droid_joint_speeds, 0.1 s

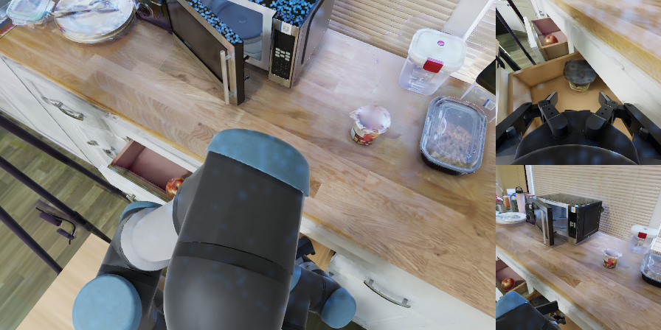R joints -253 -59 135 -130 -60 -146, 324 -182 -79, 33 63 -70, 89 -46 0, 85. Camera 81 -239 879, 39 23 -89, 51 -86 0

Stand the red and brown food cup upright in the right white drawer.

[0.21, -0.94, 0.03, -0.04, -0.73, 0.41, 0.00]
